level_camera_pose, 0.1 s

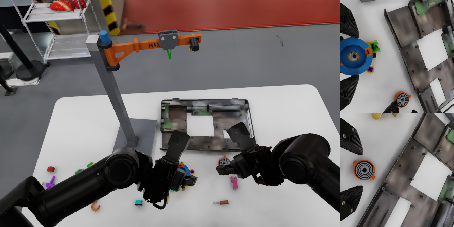R 164 811 333, -23 88 41, 87 0 48, 60. L -6 772 287, 21 89 40, 89 0 -45, 68. Camera 845, -4 82 56, 100 5 0
R541703333477588541587500548060 L499693322521589540589500455068

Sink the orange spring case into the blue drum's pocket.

R540705334477588541587500548060 L499693322521589541589500455027
